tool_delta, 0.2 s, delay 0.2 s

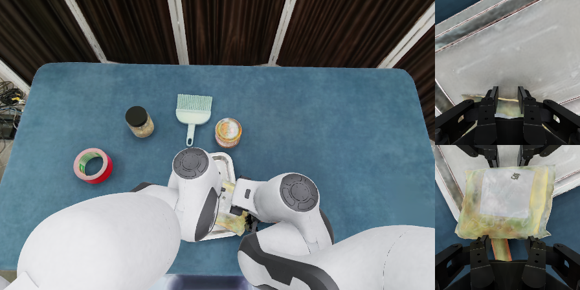R 101 802 113, -14 99 5, 29 -1 96, 46. L -7 826 147, 12 99 -4, 28 0 96, 28. Camera 849, 1 93 36, 100 -1 0

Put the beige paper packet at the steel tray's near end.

R513498501501503500500 L492496469501493499499
